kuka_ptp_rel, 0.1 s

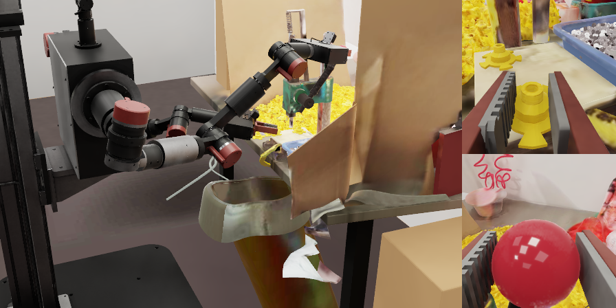R joints 166 -117 -72 -56 -5 54 -21, 767 -49 332, 90 38 -21, 39 -92 0, 38. L joints -88 -109 135 -100 46 38 -28, 603 51 71, 91 -37 -20, -38 -92 0, 18. Torso joints 367. Base. Camera -221 -1598 876, 34 83 -44, 92 -38 0

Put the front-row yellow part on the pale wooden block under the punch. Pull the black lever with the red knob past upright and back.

R: GRIP(30.3)
L: PTP_REL {A1 -0.26, A2 -0.18, A3 -0.14, A4 0.43, A5 0.05, A6 -0.10, A7 -0.04}
L: GRIP(5.8)
